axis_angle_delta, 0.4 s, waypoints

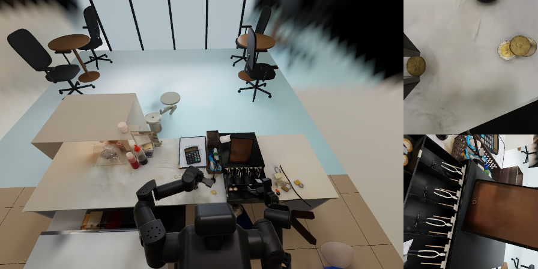R 366 -321 162, 81 23 -55, 28 -96 1, 107. L 418 76 36, -2 4 -100, -90 44 3, 25. Camera -89 47 1243, 64 -2 -77, -4 -100 0

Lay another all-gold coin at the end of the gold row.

left position: 0.1 6.1 -1.0; rotation: -0.08 -0.05 1.00 25.1; gripper: 2.1
